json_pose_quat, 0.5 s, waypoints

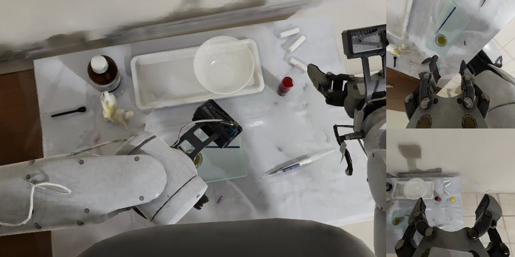R 460 -243 184, 82 12 -56, 14 -99 0, 121. L 288 13 117, 12 -13 -98, -72 -70 1, 47. Camera 184 5 997, 21 -1 -98, -3 -100 0
{"right": {"position": [0.460, -0.243, 0.184], "rotation": [0.034, -0.881, -0.061, -0.467], "gripper": 0.121}, "left": {"position": [0.288, 0.013, 0.117], "rotation": [0.038, 0.917, -0.388, 0.081], "gripper": 0.047}}

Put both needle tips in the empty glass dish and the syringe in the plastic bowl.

{"left": {"position": [0.255, -0.044, 0.050], "rotation": [0.025, 0.948, -0.308, 0.076], "gripper": 0.021}}
